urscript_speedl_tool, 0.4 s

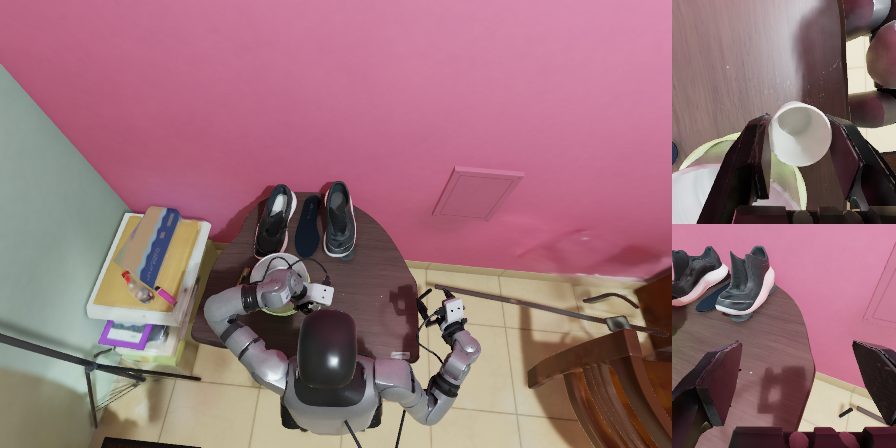R 300 1015 335, -34 28 90, 94 4 34, 80. L -36 1022 305, 39 91 -10, -19 -2 -98, 38. Camera 1205, 2 87 49, 100 -2 0

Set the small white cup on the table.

speedl(in_tool([0.000, 0.000, 0.000, 0.00, 0.00, 0.00]), a=5) # right
rq_move(0) # right
speedl(in_tool([0.004, 0.017, 0.056, -0.06, 0.01, 0.11]), a=5) # left
rq_move(179) # left
